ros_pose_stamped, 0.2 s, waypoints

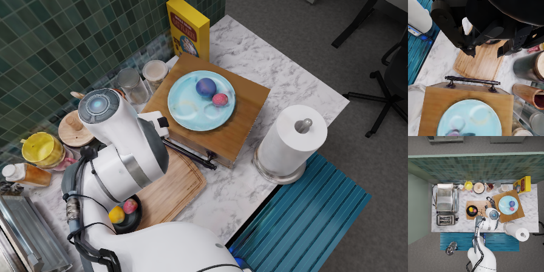R 464 -99 223, 2 -1 -100, 92 40 1, 69. Camera 207 -92 938, 26 -24 -94, -71 -70 -1
pose: {position: {x: 0.4637, y: -0.0989, z: 0.2228}, orientation: {x: 0.549, y: 0.836, z: 0.002, w: 0.010}}
gripper: {position: 0.0686}

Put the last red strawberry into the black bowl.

pose: {position: {x: 0.4594, y: -0.1410, z: 0.2349}, orientation: {x: 0.457, y: 0.890, z: 0.002, w: 0.000}}
gripper: {position: 0.0724}
